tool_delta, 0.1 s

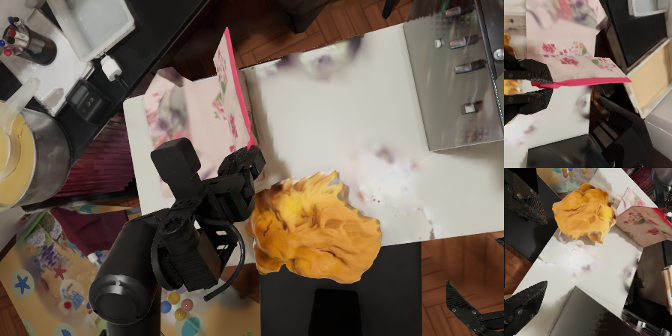R 196 616 -144, -39 87 29, 73 10 68, 95. L -157 609 26, 8 83 55, 96 -21 17, 9. Camera 884, -24 97 -1, 97 24 0

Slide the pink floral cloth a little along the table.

R500500500 L495536512499500499491
